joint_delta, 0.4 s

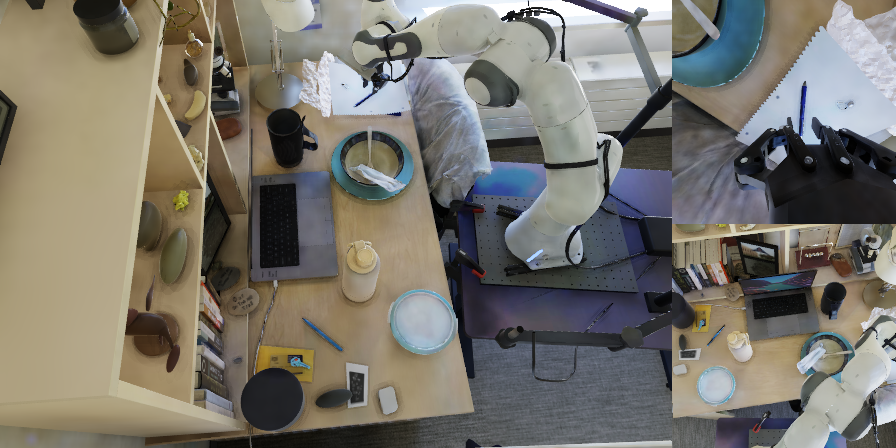R joints -33 42 -16 -88 13 127 79, 490 -501 77, -1 2 -100, 73 -68 -2, 40. Camera 550 603 1231, 2 -45 -89, -100 -6 1

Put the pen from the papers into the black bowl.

R497543503521511530503500
